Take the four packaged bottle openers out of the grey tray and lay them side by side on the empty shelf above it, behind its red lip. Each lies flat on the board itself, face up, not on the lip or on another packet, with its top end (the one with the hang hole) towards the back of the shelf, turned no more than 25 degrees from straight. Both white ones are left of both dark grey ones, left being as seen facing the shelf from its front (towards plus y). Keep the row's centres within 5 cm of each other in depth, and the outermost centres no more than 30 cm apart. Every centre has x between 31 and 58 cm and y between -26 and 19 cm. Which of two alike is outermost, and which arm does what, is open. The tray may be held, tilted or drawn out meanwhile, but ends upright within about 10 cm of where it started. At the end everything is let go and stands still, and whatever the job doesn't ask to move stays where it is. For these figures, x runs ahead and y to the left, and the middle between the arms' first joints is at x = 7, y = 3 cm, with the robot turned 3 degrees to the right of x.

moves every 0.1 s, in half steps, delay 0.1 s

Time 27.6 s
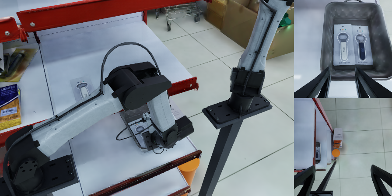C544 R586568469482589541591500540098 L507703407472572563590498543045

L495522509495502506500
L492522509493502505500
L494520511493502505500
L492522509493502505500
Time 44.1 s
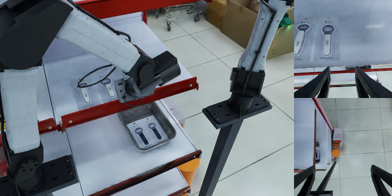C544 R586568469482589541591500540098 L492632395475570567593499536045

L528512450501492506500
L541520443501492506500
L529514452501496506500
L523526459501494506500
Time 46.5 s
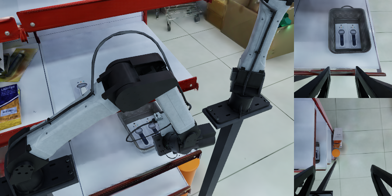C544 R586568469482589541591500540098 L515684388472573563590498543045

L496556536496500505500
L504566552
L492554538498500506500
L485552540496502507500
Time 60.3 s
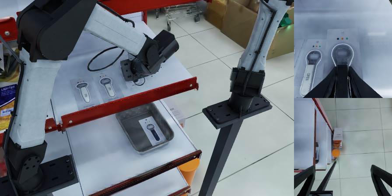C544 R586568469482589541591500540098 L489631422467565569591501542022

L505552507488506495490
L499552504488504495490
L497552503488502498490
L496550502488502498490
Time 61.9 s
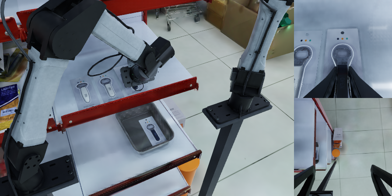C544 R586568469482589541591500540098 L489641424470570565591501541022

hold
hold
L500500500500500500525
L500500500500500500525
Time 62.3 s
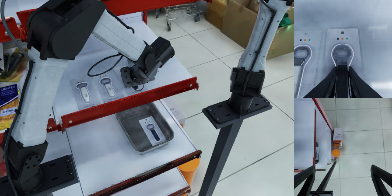C544 R586568469482589541591500540098 L489641424471570565591501540027

L498500499500500500518
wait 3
L503478503505500497500
L506456508509500492500
L518446481507500495500
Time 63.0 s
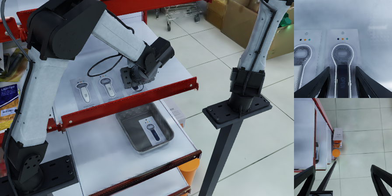C544 R586568469482589541591500540098 L489641424471570565591501540045

L527436455507500498500
L533432431506500502500
L529440439506500502500
L522454435506498502500
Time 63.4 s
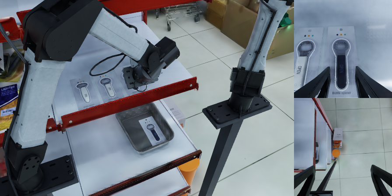C544 R586568469482589541591500540098 L494637415472570565593502537045

L516462433506494502500
L518462422507494501500
L516464433507494501500
L515470432507494498500
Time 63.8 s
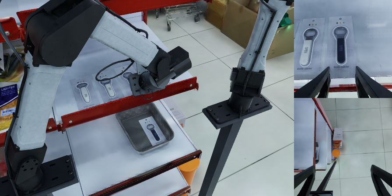C544 R586568469482589541591500540098 L499635405472570565593503537045

L509478430507492498500
L512484422505492497500
L511484434504494498500
L510500438504494498500
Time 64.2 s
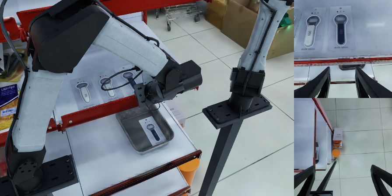C544 R586568469482589541591500540098 L503636393473570565593501537045

L505518440501494498500
L511534434500494500500
L506534443
L504554454497494503500
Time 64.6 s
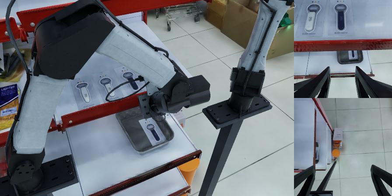C544 R586568469482589541591500540098 L506640385473570566593500538045

L502564466496494502500
L505580468496494502500
L506566474
L512568479497498497500
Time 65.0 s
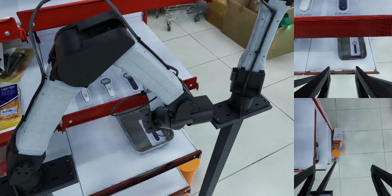C544 R586568469482589541591500540098 L506651382470571564592502540045

L516568487498498496500
L519582492498496496500
L515570491
L524566499
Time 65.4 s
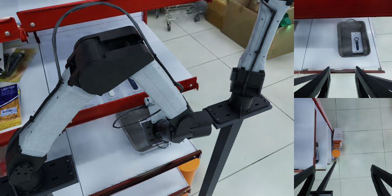C544 R586568469482589541591500540098 L506663381469571563591504541045

L532562508499498492500
L538574513499498492500
L526562509
L522562518
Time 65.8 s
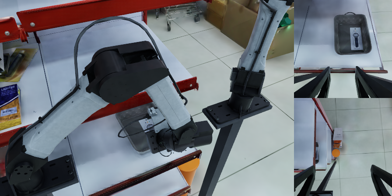C544 R586568469482589541591500540098 L510674382471572563591501541045

L524560530
L528570541
L520556532
L514552537
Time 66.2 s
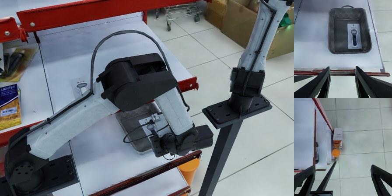C544 R586568469482589541591500540098 L513686387471573562591500542045

L517550545
L521558559499500502500
L510548547
L505544548
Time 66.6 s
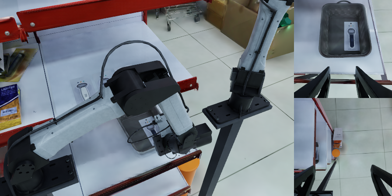C544 R586568469482589541591500540098 L516694395471573562590499543045

L505542553
L514546565
L507540555
L500534547
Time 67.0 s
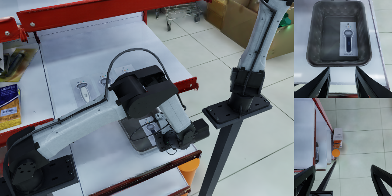C544 R586568469482589541591500540098 L517700404471573562590499544045

L502526538496502505500
L506522536
L502520533
L497518523496502505500
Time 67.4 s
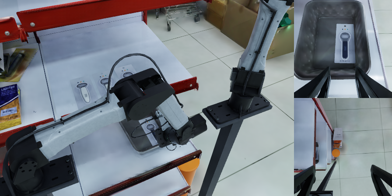C544 R586568469482589541591500540098 L518704411471573562590498544045

L494518516496502505500
L497518513496502505500
L500516513
L499514514
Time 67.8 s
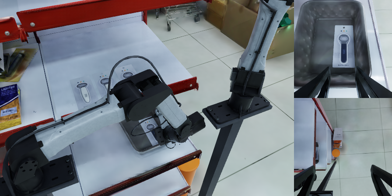C544 R586568469482589541591500540098 L518706414471573562590499543045

L497512513
L495512509
L496510505
L496508499
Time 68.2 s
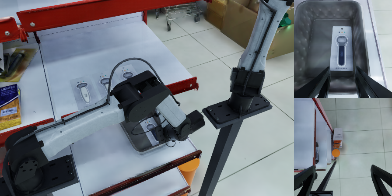C544 R586568469482589541591500540098 L518707416471573562590499543045

L495506496
L495506496
L495506496
L497506497
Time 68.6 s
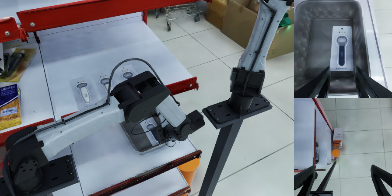C544 R586568469482589541591500540098 L518707416471573562590500543045

L497504497
hold
hold
hold
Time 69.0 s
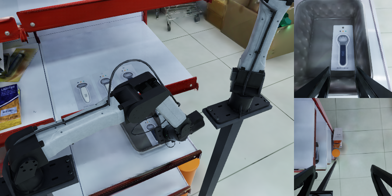C544 R586568469482589541591500540098 L518708415470573561590501543045

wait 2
L489518522503502500500
L480536543
L470550558506502502500
L474542551506502502500
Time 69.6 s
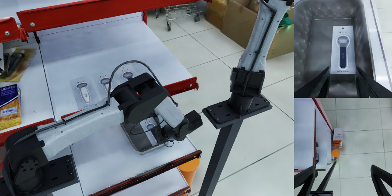C544 R586568469482589541591500540098 L513714421469573561590502543045

L485536540504504501500
L502526533506506499500
L510522532508504496500
L507522526507504498500
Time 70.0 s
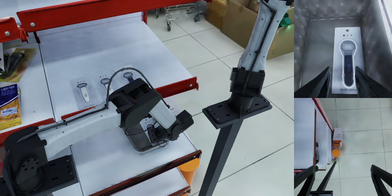C544 R586568469482589541591500540098 L511719425469573562591503542045

L499520523
L496516520
L499510517
L499510514
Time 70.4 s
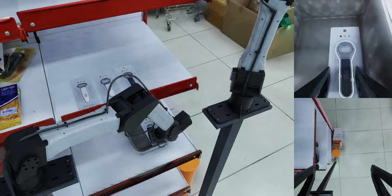C544 R586568469482589541591500540098 L511722427470572562591503541045

L499512514
L500514513
L498510509
L499504504
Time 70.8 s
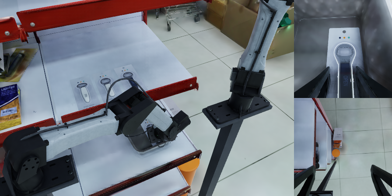C544 R586568469482589541591500540098 L510725429470572563591502541045

hold
hold
hold
L500500503503500500463
L500500503501500498463
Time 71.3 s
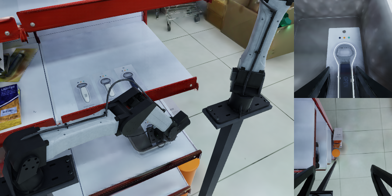C544 R586568469482589541591500540098 L510725429470572563591502541025

L502500501501500498480
L500500500501500498488
L500500500501500498488
L500500500500500500488
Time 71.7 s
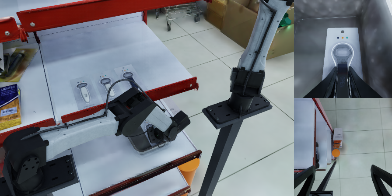C544 R586568469482589541591500540098 L510725429470571563591502541022

L509486508503500497490
L517474517505498494490
L516442506503498497490
L515410494500500500490
L517380476
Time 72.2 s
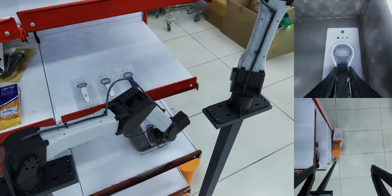C544 R586568469482589541591500540098 L507724427468572561591506541022

L538352472506500492490
L555372493513498485490
L560408508516500484490
L547448515513498487490
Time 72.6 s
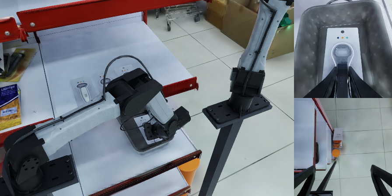C544 R586568469482589541591500540098 L510709423469572562591505540022

L524468509508498494490
L518470507505498497490
L518470507505498497490
L516470508505498497490
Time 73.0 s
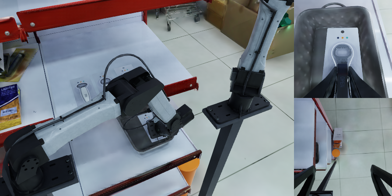C544 R586568469482589541591500540098 L510709423469572562591503541022

L517470511505500497490
L517472511505500497490
L515476510
L509486505
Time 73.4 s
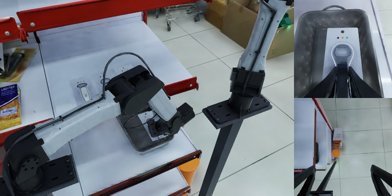C544 R586568469482589541591500540098 L512706424470572563591502542022

L504498501
hold
L498504499
L498504499
L498504499
L498504499
L498504499
L498504499
L498506499
L497506497
L497506497
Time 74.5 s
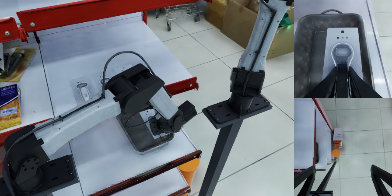C544 R586568469482589541591500540098 L513704425470571564591501542022

L495506496
L495506496
L489496470
L480486442
L477476427
L496456429
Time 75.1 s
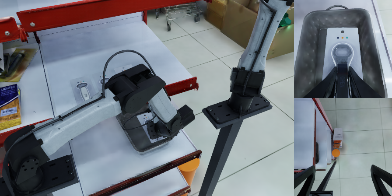C544 R586568469482589541591500540098 L507706414467572561591508540022

L514442439509500489490
L512438438509500489490
L510452454508498491490
L506458448506498492490
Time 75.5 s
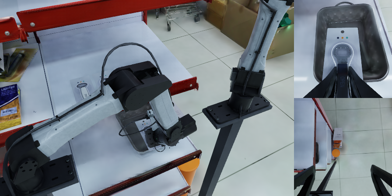C544 R586568469482589541591500540098 L508699404470572563592504539022

L503462443505498494490
L496456427
L503460443
L506454443503498497490
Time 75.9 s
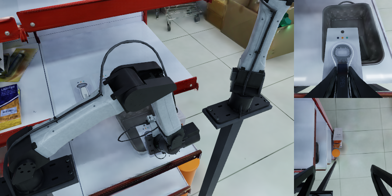C544 R586568469482589541591500540098 L509695394472571564593502537022

L503452440
L496446427502498501490
L494454441
L497434431500500503490
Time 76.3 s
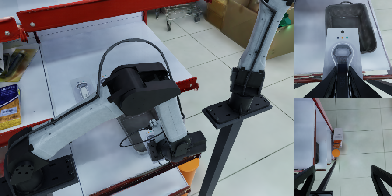C544 R586568469482589541591500540098 L513688383475571566593500536022

L498414423500500503490
L497382425499500504490
L503362430500502503490
L497352451
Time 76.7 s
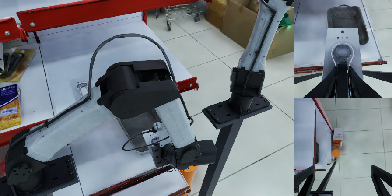C544 R586568469482589541591500540098 L517673373479571568594497533022

L483352468500498510490
L473354486500496516490
L474350500500496516490
L479356529503494515490
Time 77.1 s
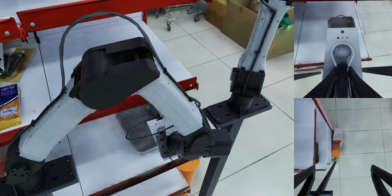C544 R586568469482589541591500540098 L519651370479570568594496533022

L477360553504494514490
L470398574504494517490
L462434590503494518490
L464458592502496517490
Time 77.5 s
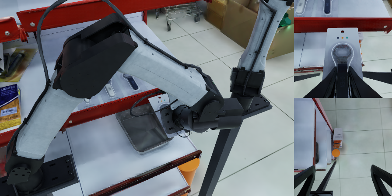C544 R586568469482589541591500540098 L519634379476568569593495537022

L474472567500500513490
L484478567500502510490
L489484574502502507490
L492484589
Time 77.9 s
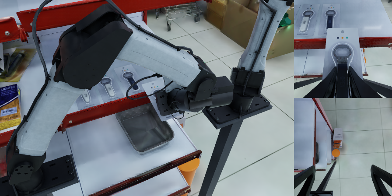C544 R586568469482589541591500540098 L516631391472567569592500539022

L491490578
L491496578502500504490
L492502579
L492508592
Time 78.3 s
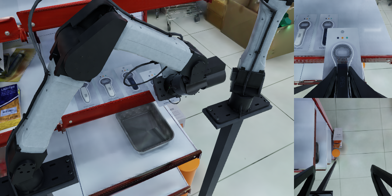C544 R586568469482589541591500540098 L515629402471566569592498540022

L489514576499500507490
L486518577499500507490
L489518579498502506490
L486516589498502506490
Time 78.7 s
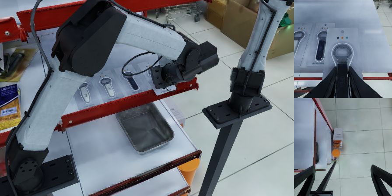C544 R586568469482589541591500540098 L512629413469565569591500541022

L489514576
L487524569
L490532559493504502490
L494536557493504499490
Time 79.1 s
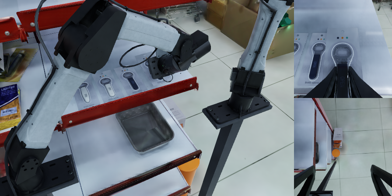C544 R586568469482589541591500540098 L510630426467565569591501542022

L497532544493504499490
L499538530493504496490
L503542518491504495490
L507548514489504494490
